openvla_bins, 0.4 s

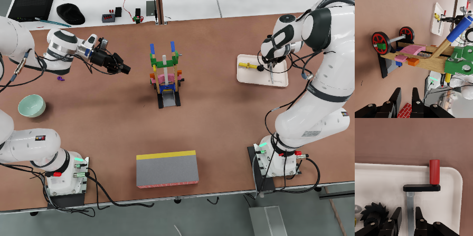R 578 -326 1262, 21 39 90, 98 -1 -22, 26. L -253 -241 1029, 87 35 35, 48 -42 -77, 21. Camera 1050, -1 -42 -91

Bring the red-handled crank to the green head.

128 128 128 128 128 128 75 128 128 128 128 128 128 60
